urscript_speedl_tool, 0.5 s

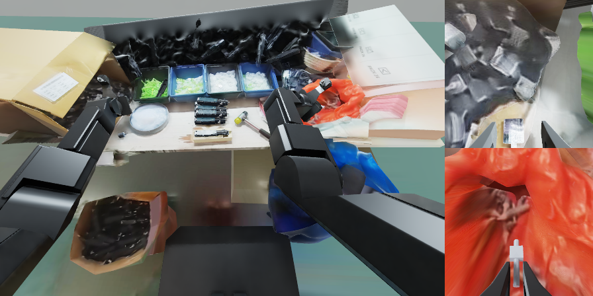R 356 481 450, 84 46 31, 34 1 -94, 11. L -400 505 484, -19 67 72, 97 1 25, 36. Base. Camera 532, 0 87 50, 100 0 0

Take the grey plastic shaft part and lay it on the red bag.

speedl(in_tool([-0.001, -0.004, 0.001, 0.01, -0.01, -0.01]), a=5) # right
rq_move(184) # right
speedl(in_tool([0.000, 0.000, 0.000, 0.00, 0.00, 0.00]), a=5) # left
rq_move(159) # left
set_base([0.000, 0.000, 0.000])
